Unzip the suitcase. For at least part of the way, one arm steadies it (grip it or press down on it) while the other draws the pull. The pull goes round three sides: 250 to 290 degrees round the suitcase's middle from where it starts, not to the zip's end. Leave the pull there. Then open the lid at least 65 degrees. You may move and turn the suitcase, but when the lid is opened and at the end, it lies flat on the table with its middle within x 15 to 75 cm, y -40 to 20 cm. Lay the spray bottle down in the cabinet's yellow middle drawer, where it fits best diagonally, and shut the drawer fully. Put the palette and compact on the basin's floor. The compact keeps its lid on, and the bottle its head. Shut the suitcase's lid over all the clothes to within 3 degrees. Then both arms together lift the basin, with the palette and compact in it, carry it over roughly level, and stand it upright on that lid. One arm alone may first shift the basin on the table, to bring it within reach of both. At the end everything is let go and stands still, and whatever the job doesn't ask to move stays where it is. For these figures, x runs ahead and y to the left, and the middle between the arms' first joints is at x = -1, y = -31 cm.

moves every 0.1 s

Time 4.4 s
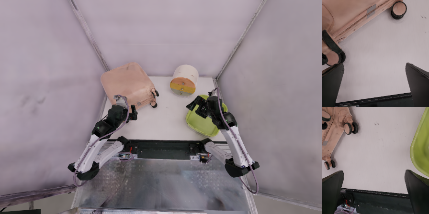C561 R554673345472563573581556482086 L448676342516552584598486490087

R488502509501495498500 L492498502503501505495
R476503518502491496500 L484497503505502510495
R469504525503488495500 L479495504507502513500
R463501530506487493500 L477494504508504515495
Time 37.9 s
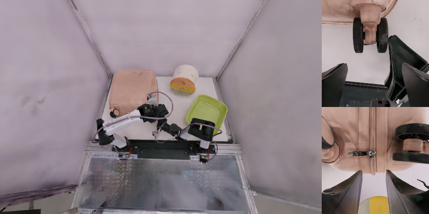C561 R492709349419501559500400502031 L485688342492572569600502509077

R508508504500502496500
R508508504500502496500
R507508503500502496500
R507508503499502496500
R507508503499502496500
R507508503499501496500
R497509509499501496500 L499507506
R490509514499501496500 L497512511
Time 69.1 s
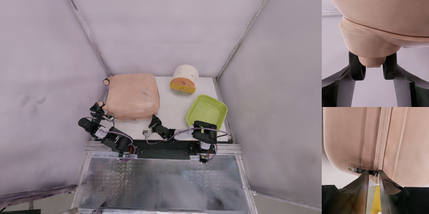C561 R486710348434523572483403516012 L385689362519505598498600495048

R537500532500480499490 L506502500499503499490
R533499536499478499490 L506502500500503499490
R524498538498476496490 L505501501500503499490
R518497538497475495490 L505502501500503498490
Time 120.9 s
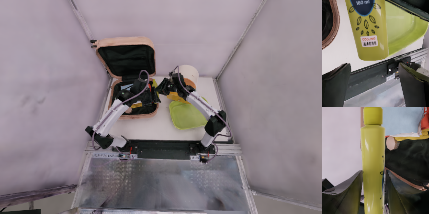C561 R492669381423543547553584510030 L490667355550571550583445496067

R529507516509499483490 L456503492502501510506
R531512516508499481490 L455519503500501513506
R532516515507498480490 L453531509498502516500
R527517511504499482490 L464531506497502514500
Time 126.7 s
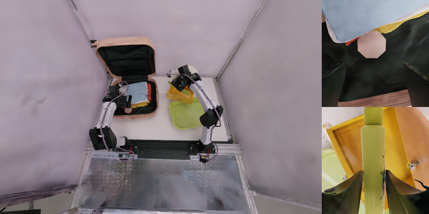C561 R536684399472580552561472575030 L428706373511582556598499482081

R523509494496502489490 L501502497
R523509494495502490490 L501502497
R523509494495503490490 L501502497
R523509494496502490490 L501502497
R523509494496502490490 L501501497
R523509494496502490490 L501500498
R523509494495502490490
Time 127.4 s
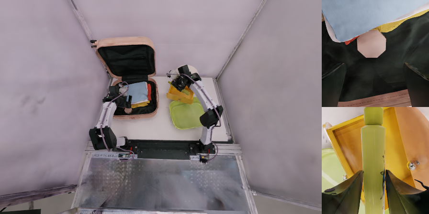C561 R536684399472581552561472575030 L428706373511583555598499482081

R523509494496502490490
R522509494496503490490
R519508494496502491490
R518508493496502491490
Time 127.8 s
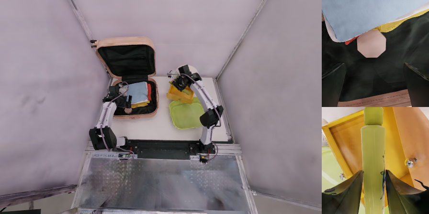C561 R538685399474581553561471574030 L428706372511583555598499482081

R517508493496502492490
R517508493496502492490
R517508493496502492490
R517508493496502492490
R516508493496502492490
R518511496495502493490 L500510500502500500500
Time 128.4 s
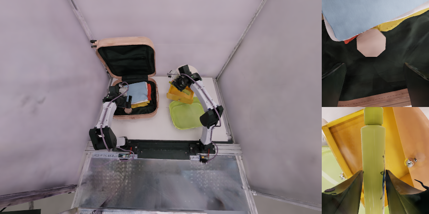C561 R538685399474581553561471574030 L428707372511583554598499482081

R520514500495503494490 L499521499504500499500
R521516502495504495490 L499528500505500499500
R521517503495504495490 L498523505508500499500
R518517503495503496490 L498513513510500499500
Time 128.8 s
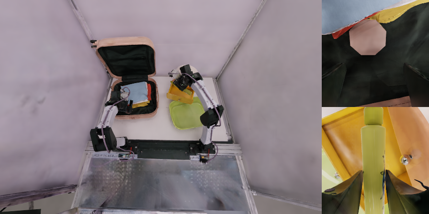C561 R541686400476581553563471573030 L428718368511585552598498482081

R513516501495502496490 L498503516511500499500
R511516500495502496490 L499500515510500499500
R511515500496502496490 L499500513509500499500
R511514500496502497490 L499502511508500499500
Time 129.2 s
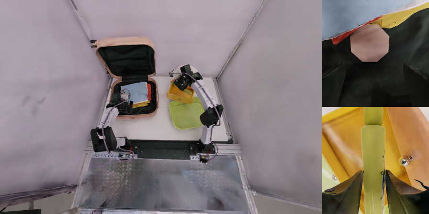C561 R542687401476582552563472572030 L428721369510582556598499483081

R512514501496502497490 L499503510507500498500
R513515500496502497490 L499502510507500498500
R513516500495502496490 L500502510507500498500
R512516499495502496490 L501502509507501498500
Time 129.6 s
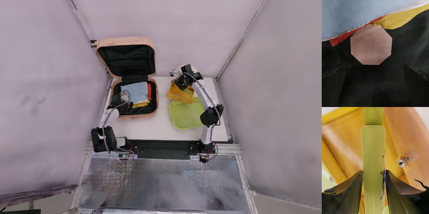C561 R542687403476582552564473572030 L427724369510581557599500483081

R511515498495502496490 L501499509507501498500
R510513498496502496490 L501496509506501498500
R510512497496501496490 L501493510506501498500
R510512497496501496490 L501492509506501498500
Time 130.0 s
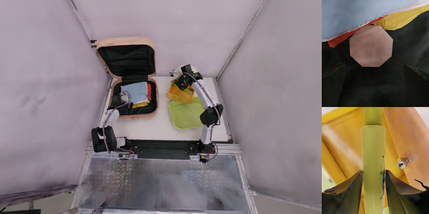C561 R542688403475582552564473572030 L427725369510581558599500483081

R511512497496502496490 L501492508505501498500
R511512497496502496490 L501493508505501498500
R511512497496502496490 L501494507504501498500
R511512497496502496490 L502494507504501498500
R511512496496502495490 L501494507504501498500
R511512496496502495490 L501494507504501498500
R511512496496502495490 L502494507504501498500
R511512496496502495490 L502494507504501498500
R511512496496502496490 L502494507504501498500
R510512496496501496490 L502494507504501498500
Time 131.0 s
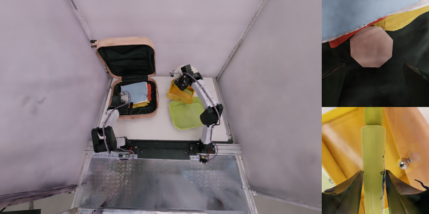C561 R543689403476582551564474572030 L427724370510580559599500483081

R509509497497501496490 L502494507504501498500
R507505498498501497490 L501494507504501499500
R507505498498501497490 L500495505503501499500
R507505498498501497490 L500496504
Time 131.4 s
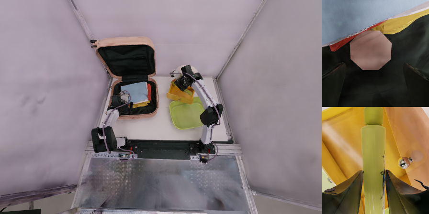C561 R543690403476583551564474572030 L428724371512579561598499483081

R507505498498501497490 L500497503
R507505498498501497490 L500497502
R507505498498501497490 L500497502
R506505497498501497490 L500498502
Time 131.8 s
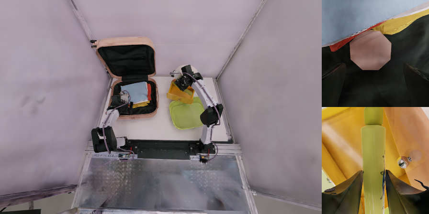C561 R544690403477583551565474572030 L428724371512579561598499483081

R505505497498500497490 L499498502
R503504497498500498490 L499498502
R502504497 L500498502
R502503496 L500498502
R502503496 L500498502
R502503496 L500498502
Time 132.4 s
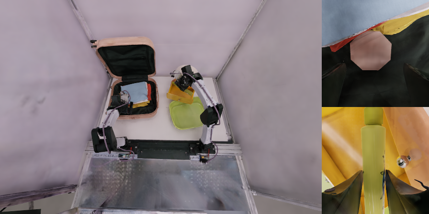C561 R544690403478583551565474571030 L428724371512578561598498483081

R502502497 L500498502
R502501497 L500498502
R502501497 L500498502
R502501497 L500498501
R502506494496500499490 L499510502
R503512491494501498490 L499521503
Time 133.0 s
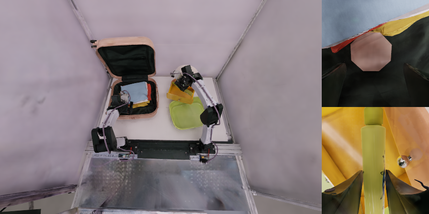C561 R544691403478583551565474572030 L428724372512577562598499483081

R503518490493503498490 L499531503
R503523490491504498490 L499537501
R503526493491505499490 L498531502
R502526496491505499490 L498522504
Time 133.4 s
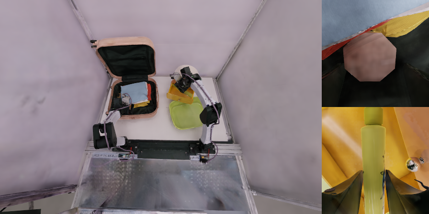C561 R545697401480587546566477572030 L428733371512578561598498483081

R502527497491506500490 L498512504
R502527499492506500490 L499508503
R501525500493506502490 L499507500500501500469
R499524503495505503490 L500508498499501500469
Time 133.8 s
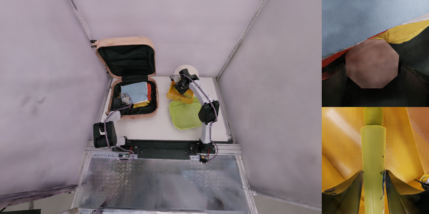C561 R546705401483590540568482571030 L428733373512576564598499483069

R496521505498504505490 L500509496498500500477
R494519507500504507490 L500509496497500500485
R494512505500503506490 L500504491497500500485
R495509501499502505490 L500499486497500500485
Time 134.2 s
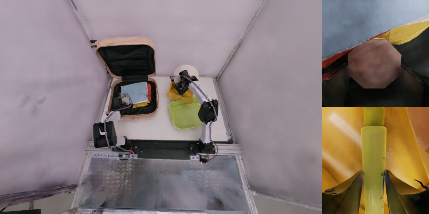C561 R545709404481589541571483569030 L428733373512576564598499483066

R498506499498502503490 L500484484497500500490
R499506498498501502490 L500470484497500500490
R499505498498501502490 L500473488497501500490
R499505498498501502490 L500466495
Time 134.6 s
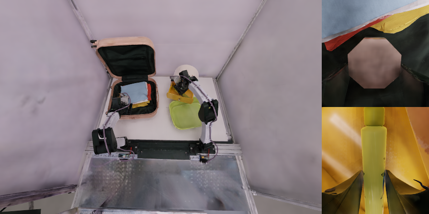C561 R545709404480589541571484569029 L428726370512576564599499483066

R500505497498501502490 L500463496497501500490
R500505497498501502490 L500463495496501500490
R500505497498502502490 L505457495
R500504497498502501490 L510458493497501501490
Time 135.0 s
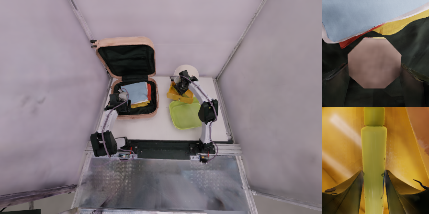C561 R545710404480589541571484569029 L428714371512575565599499483066

R500504497498502501490 L513463490496501501490
R500504497498502501490 L521466488496500501490
R500504497498502502490 L524470486495499501490
R500504497497501502490 L524474486496498501490
